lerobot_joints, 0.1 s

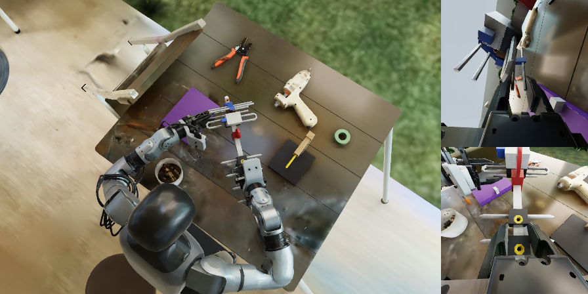R joints -59 -55 31 -19 77 51 1, 315 -22 103, 46 69 -55, 78 -61 -11, 30. L joints -24 44 -7 -8 31 0 -20, 386 156 97, 91 -36 -18, -26 -18 -95, 24. Camera 51 -151 1237, 23 19 -96, 61 -79 -1
{"right_j1.pos": -58.6, "right_j2.pos": -54.5, "right_j3.pos": 30.7, "right_j4.pos": -19.2, "right_j5.pos": 77.3, "right_j6.pos": 50.8, "right_j7.pos": 1.4, "right_grip.pos": 37, "left_j1.pos": -24.1, "left_j2.pos": 43.6, "left_j3.pos": -7.5, "left_j4.pos": -7.8, "left_j5.pos": 31.3, "left_j6.pos": -0.1, "left_j7.pos": -19.5, "left_grip.pos": 29}

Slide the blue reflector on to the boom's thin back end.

{"right_j1.pos": -58.6, "right_j2.pos": -54.5, "right_j3.pos": 30.7, "right_j4.pos": -19.2, "right_j5.pos": 77.3, "right_j6.pos": 50.7, "right_j7.pos": 1.5, "right_grip.pos": 0, "left_j1.pos": -24.0, "left_j2.pos": 43.9, "left_j3.pos": -7.5, "left_j4.pos": -7.6, "left_j5.pos": 31.1, "left_j6.pos": -0.6, "left_j7.pos": -19.8, "left_grip.pos": 45}
